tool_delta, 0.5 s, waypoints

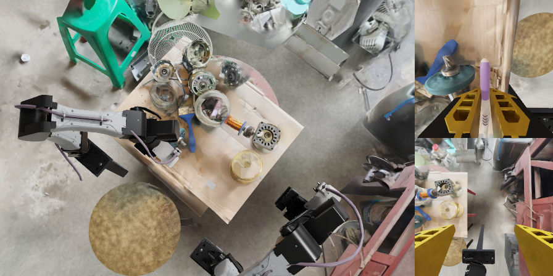R 260 1010 27, 28 89 36, 78 1 -63, 94. L -154 1232 228, 15 98 -9, -65 3 -76, 11. Camera 1304, 0 98 21, 100 0 0

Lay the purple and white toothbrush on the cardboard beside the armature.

R500500500500500500501 L470503531502499500489
